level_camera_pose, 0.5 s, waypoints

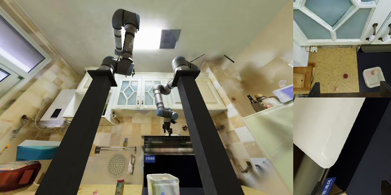R 240 -181 1066, 4 77 64, 41 57 -71, 87. L -247 -889 835, 2 88 48, 100 -1 -1, 88. Camera 305, 0 -55 83, 100 0 0
R560455516504577564541557429087 L438278459502588548600499499088

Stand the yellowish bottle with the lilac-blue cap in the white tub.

R562451518502576565537560429088
